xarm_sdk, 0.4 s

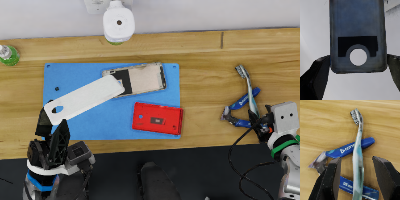R 269 -301 52, 74 23 -63, 28 -96 -2, 40. L 225 131 244, 82 -26 50, 57 45 -69, 69. Camera 144 9 864, 18 -6 -98, 1 -100 6
right.set_servo_cartesian([268.6, -300.7, 52.3, -178.1, -51.1, 14.6])
right.set_gripper_position(426)
left.set_servo_cartesian([225.1, 131.1, 243.9, -54.0, 31.0, -87.2])
left.set_gripper_position(735)

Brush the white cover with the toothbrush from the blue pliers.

right.set_servo_cartesian([282.1, -299.9, 41.0, -178.7, -51.0, 14.7])
right.set_gripper_position(412)
left.set_servo_cartesian([228.9, 130.1, 237.4, -74.4, 22.6, -97.0])
left.set_gripper_position(297)
